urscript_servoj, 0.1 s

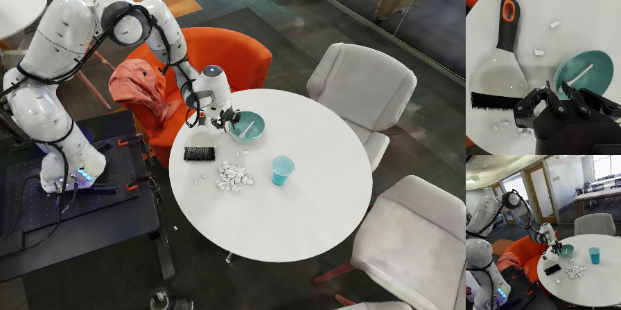R joints 16 46 -8 -119 10 175 94, 594 66 67, 17 -2 -98, 98 -7 17, 36. Camera 296 -700 1062, 22 52 -83, 93 -36 2
servoj([0.2816, 0.8105, -0.1310, -2.0741, 0.1802, 3.0516, 1.6439])
rq_move(150)

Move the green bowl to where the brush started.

servoj([0.2774, 0.8330, -0.1265, -2.0489, 0.1894, 3.0521, 1.6562])
rq_move(149)
